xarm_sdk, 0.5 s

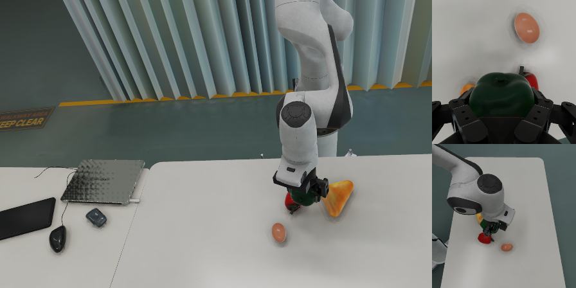R 565 -93 119, -3 2 -100, -46 -89 -1, 71. Camera 1228 -120 1028, -69 -20 -70, -7 98 -20
arm.set_servo_cartesian([565.1, -93.3, 119.2, -179.5, 2.0, -27.2])
arm.set_gripper_position(709)

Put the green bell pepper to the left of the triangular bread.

arm.set_servo_cartesian([540.9, -0.3, 124.1, -180.0, -0.2, -28.7])
arm.set_gripper_position(315)
